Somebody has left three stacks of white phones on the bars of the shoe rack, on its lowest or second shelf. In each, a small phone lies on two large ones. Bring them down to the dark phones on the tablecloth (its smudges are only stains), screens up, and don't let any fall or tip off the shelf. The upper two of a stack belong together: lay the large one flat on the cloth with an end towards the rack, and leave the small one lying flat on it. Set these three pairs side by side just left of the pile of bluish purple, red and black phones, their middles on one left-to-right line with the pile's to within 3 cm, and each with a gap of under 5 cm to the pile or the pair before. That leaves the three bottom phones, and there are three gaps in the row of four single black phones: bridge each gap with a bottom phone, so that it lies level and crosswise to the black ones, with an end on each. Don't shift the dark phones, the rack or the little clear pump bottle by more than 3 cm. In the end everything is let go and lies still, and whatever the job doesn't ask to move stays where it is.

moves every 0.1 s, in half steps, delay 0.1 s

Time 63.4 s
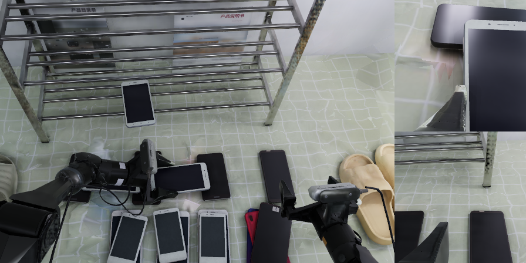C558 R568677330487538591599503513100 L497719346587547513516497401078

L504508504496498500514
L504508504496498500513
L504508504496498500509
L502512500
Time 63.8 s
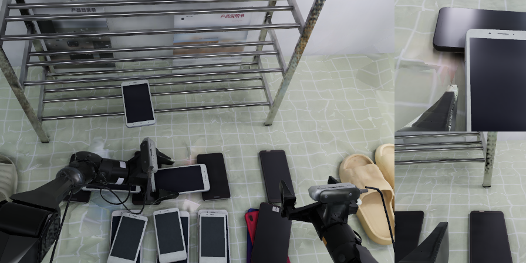C558 R568677330487538591599503513100 L497718347588546513516498401090

L500514498
L500512498
L498508500
L498504500
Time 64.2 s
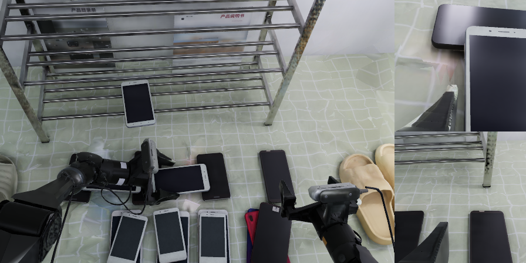C558 R568677330487538591599503513100 L497720347588546513516496401090

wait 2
L496490502
L494480499502498500500
L488460501502498498511
L482442500504496496511
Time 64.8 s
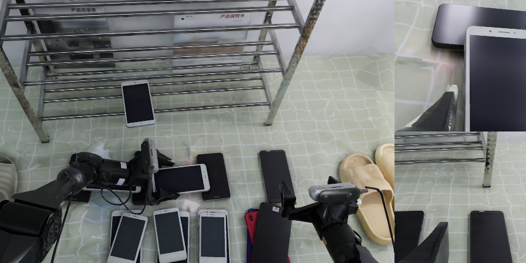C558 R568677330487538591599503513100 L497718347588546513517496402095

L475438510508484497506
L466442515512472499500
L469458525514460499500
L471472533514454499500
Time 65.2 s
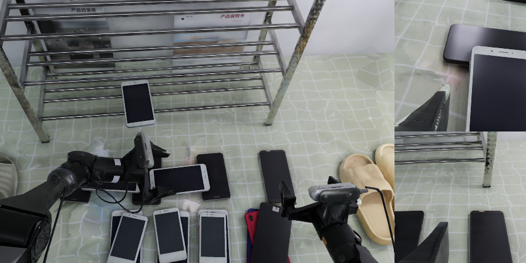C558 R568677330487538591599503513100 L494709348586544526529499404100

L475484534512452497500
L477488530510452497500
L479488528508454497500
L479488528506454497500
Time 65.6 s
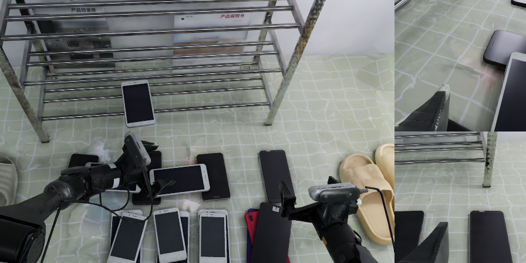C558 R568677330487538591599503513100 L491708353576541551555502416100

L479488528504452496500
L477488526504452496500
L476488524502452496500
L474488524502454496500
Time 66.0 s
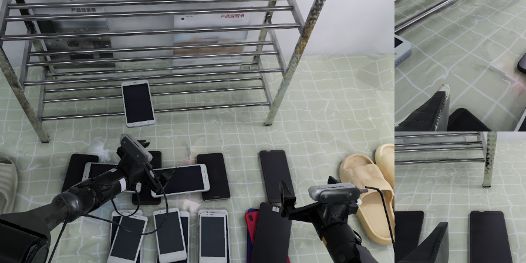C558 R568677330487538591599503513100 L488708358560538570575501434100

L474488524500454496500
L472486521500454496500
L472486519500452496500
L472486519500454496500
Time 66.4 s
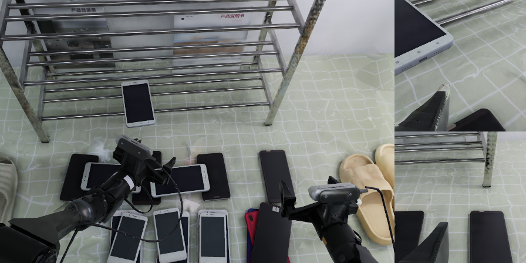C558 R568677330487538591599503513100 L485707362541537583590498457100

L472484519500454498500
L474480524500454498500
L474482524500454498500
L474484524498452500500
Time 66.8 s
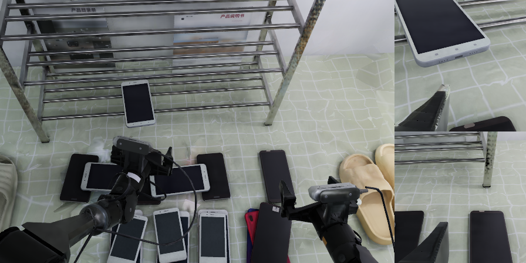C558 R568677330487538591599503513100 L482705365518538591598495482100

L471482525498452502500
L471480529497452506500
L470476535497462508500
L474474536497474510500
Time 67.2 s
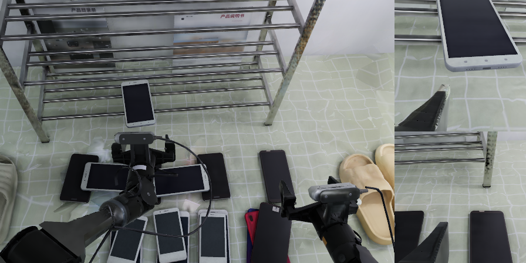C558 R568677330487538591599503513100 L479703370494540592599495509100

L479476534497484510500
L481478530497488510500
L486484521497492508500
L483478527499496508500
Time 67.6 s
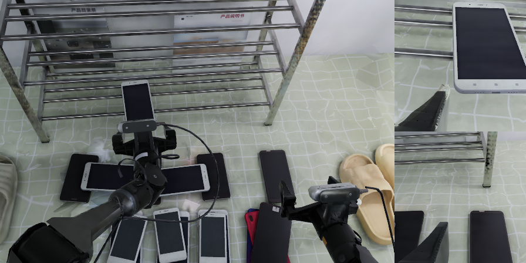C558 R568677330487538591599503513100 L478700374486542590599498516100

L483472534501498506500
L485476529
L490484517
L497492508
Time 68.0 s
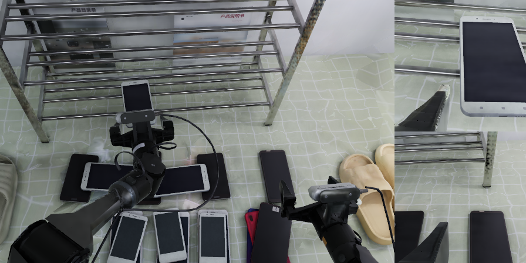C558 R568677330487538591599503513100 L476697378484541590598499519100

L501494506
L500494504
L500496504
hold
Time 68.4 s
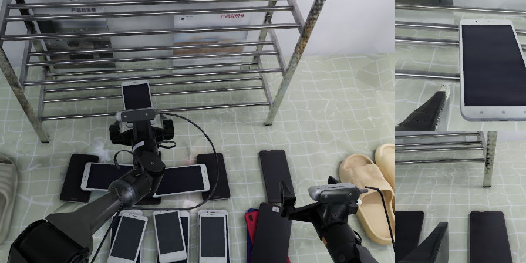C558 R568677330487538591599503513100 L476697378484541590598500518100

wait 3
L499504510
L496510518
L493516527500498500500
L493520533
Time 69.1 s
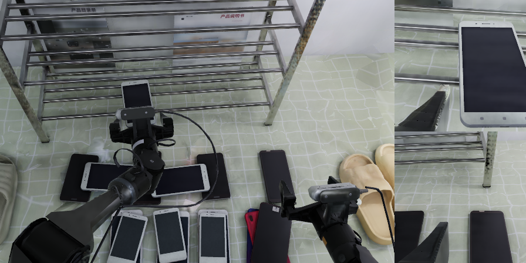C558 R568677330487538591599503513100 L475698381484541590598500518100

L492522537500496500500
L492524537
L493524535
L493522531500496500500
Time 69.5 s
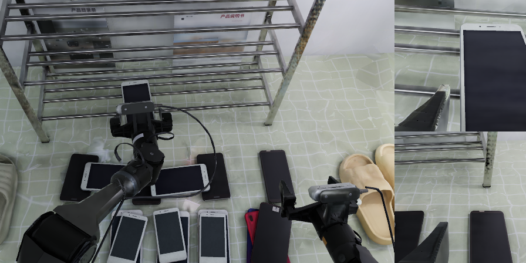C558 R568677330487538591599503513100 L474702388482540590598500519100

L494516525
L494512520
L494510516
L495510514
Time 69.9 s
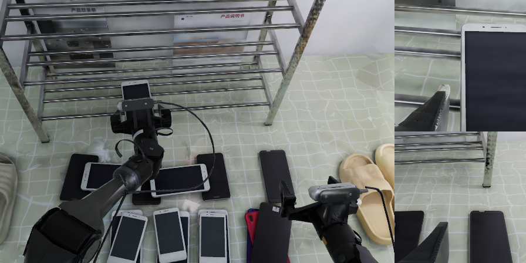C558 R568677330487538591599503513100 L473704392481540590598500520100

L497510514
L499510514
L497510514
L497506508
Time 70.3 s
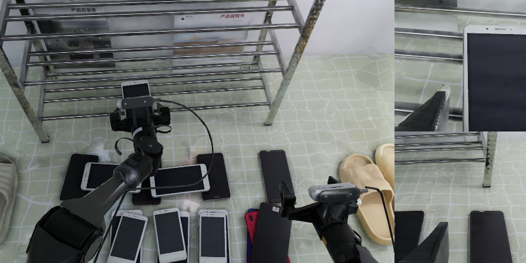C558 R568677330487538591599503513100 L472706394481540590598501521100

L500504504
hold
hold
hold
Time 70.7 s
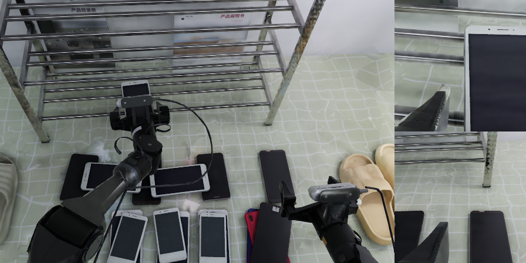C558 R568677330487538591599503513100 L472706395480540590598501521100

hold
L502500498498500498480
L500500498498500498480
L500500500500500498470
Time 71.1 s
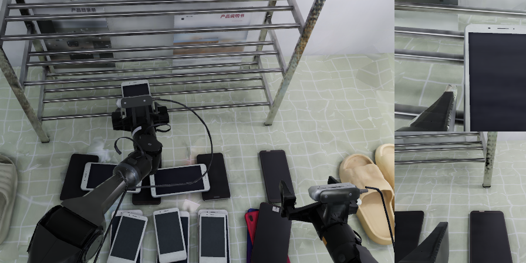C558 R568677330487538591599503513100 L472707395481541589598500521081

L500498500500500498479
L500498500500500498483
L500496500500500500483
L500490498500500500483
L500484498
L501472492
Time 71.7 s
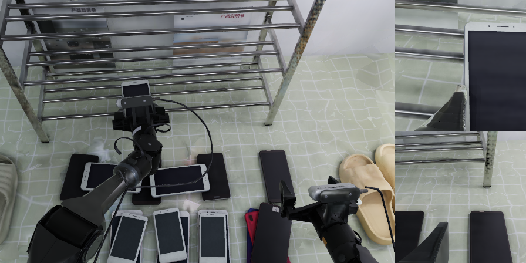C558 R568677330487538591599503513100 L472707394481541589598500521078

L503462486
L504458480
L506454478
L506462484
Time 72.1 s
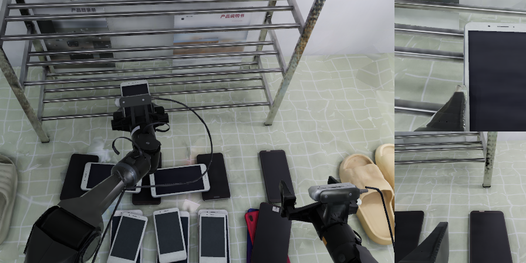C558 R568677330487538591599503513100 L472704393481543588598499521078

L505472488
L501478494
L500480496
L500480496
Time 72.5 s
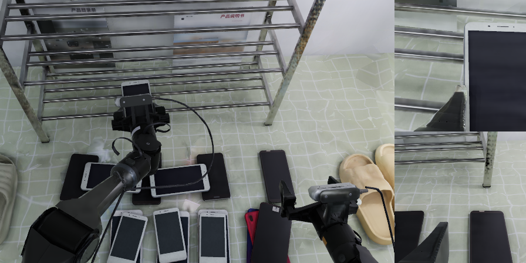C558 R568677330487538591599503513100 L473703392482543589598499520078

L500480496
L500482496
L498486498
L498494500
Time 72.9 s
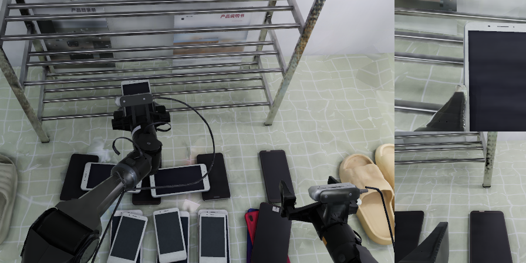C558 R568677330487538591599503513100 L473701391481542589598499521078

hold
hold
hold
L503502494500506500490
L503504488500512500490
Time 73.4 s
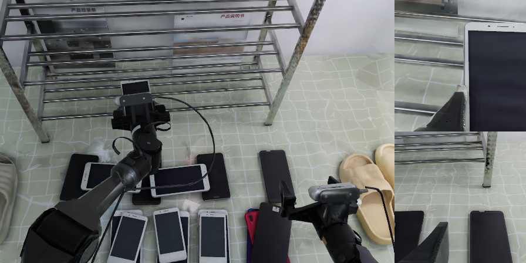C558 R568677330487538591599503513100 L473701391481542589598500521078

L510506477502524500490
L519506472502534496490
L524502462501540494490
L524500456501544494490
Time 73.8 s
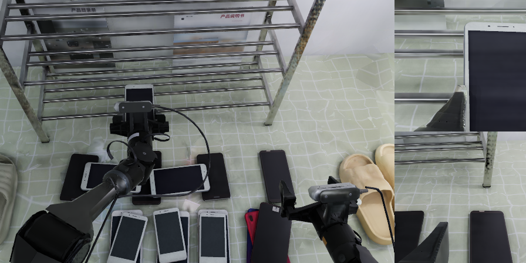C558 R568677330487538591599503513100 L475702385496542591600501504078

L527498452500542496490
L531498453500540496490
L537496453498538496490
L540496456498536496490
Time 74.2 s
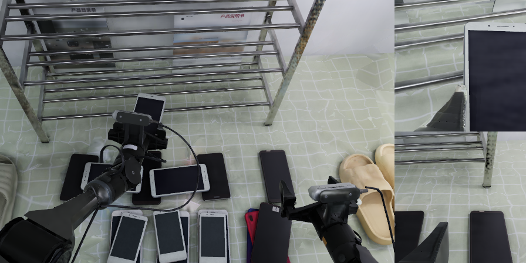C558 R568677330487538591599503513100 L480702376518542589598500480078

L544496456498536496490
L548496456500536496490
L556498459498538496490
L562498460498538496490
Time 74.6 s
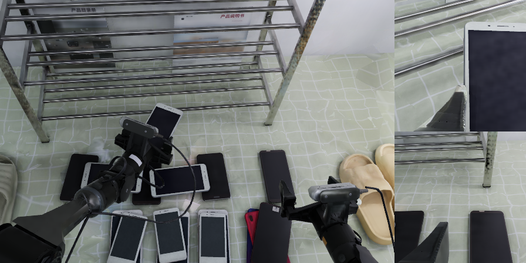C558 R568677330487538591599503513100 L488702368538543582591500458078

L568496462500540496490
L574496463500542496490
L582496466501544494490
L589496468501544494490
